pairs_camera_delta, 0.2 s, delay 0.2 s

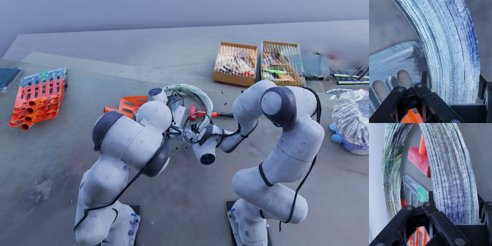R 49 34 1235, -16 -38 91, 16 90 41, 53. L -83 59 1210, 15 59 79, -27 80 -54, 63. Camera 1093, -2 -56 -83

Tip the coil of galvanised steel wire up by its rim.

R: position x=-3 y=-12 z=-6 rotation rx=+0.4 ry=-0.7 rz=+0.2 grip=-39 | L: position x=+1 y=-5 z=-8 rotation rx=+1.0 ry=+1.4 rz=-1.0 grip=-41
